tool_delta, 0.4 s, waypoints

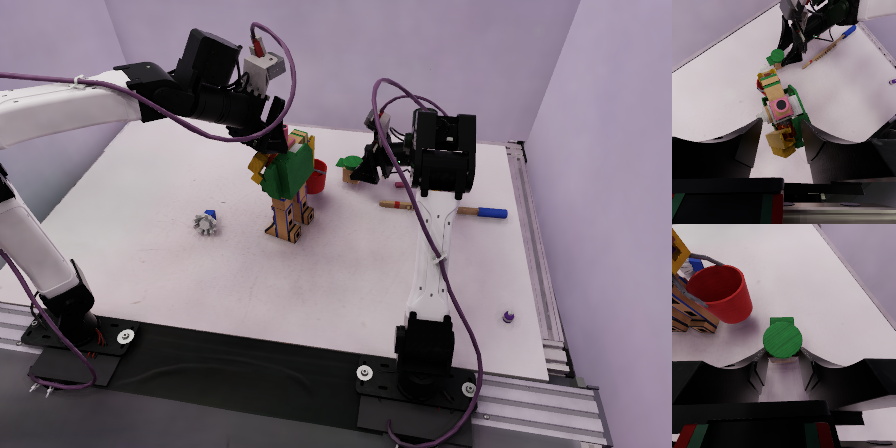R 56 672 862, -89 30 34, 36 0 93, 47. L -116 473 697, 63 53 56, 68 -3 -73, 61. Camera 727, 0 71 70, 100 0 0

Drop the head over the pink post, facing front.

R578501476499502496486 L494509449505514498501
